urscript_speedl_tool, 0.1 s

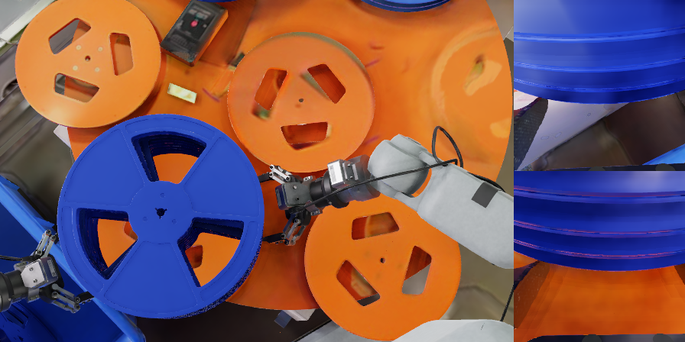R -10 1192 196, -80 59 -14, -18 0 98, 100. L -289 1189 113, 73 59 34, 41 1 -91, 100. Camera 1206, 0 97 23, 100 0 0

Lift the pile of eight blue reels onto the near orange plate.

speedl(in_tool([0.055, -0.001, -0.020, 0.03, 0.06, 0.01]), a=5) # right
rq_move(0) # right
speedl(in_tool([0.046, -0.010, -0.021, 0.03, 0.08, 0.02]), a=5) # left
rq_move(0) # left
